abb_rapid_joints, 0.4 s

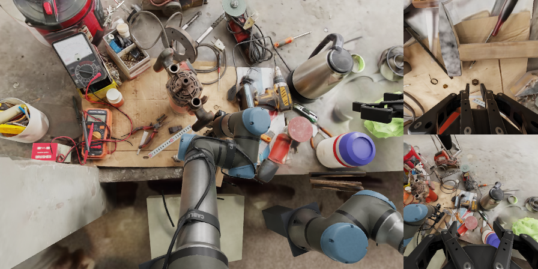R joints -72 -55 -111 -79 83 15, 377 -332 419, 46 -1 -89, 1 -100 2, 88. L joints -115 -113 -114 -39 107 98, 467 -11 27, 15 23 -96, -84 54 0, 31. Camera 337 185 908, 13 -19 -97, -28 -95 14
T_ROB_R: MoveAbsJ [-72.3,-55.0,-111.2,-78.8,82.6,14.6], vmax, fine, tool0;
T_ROB_R: g_MoveTo 87.6;
T_ROB_L: MoveAbsJ [-115.2,-113.2,-114.4,-39.4,107.1,97.8], vmax, fine, tool0;
T_ROB_L: g_MoveTo 30.9;

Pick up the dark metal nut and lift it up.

T_ROB_L: MoveAbsJ [-115.1,-113.4,-115.0,-38.2,107.1,98.2], vmax, fine, tool0;
T_ROB_L: g_MoveTo 30.7;
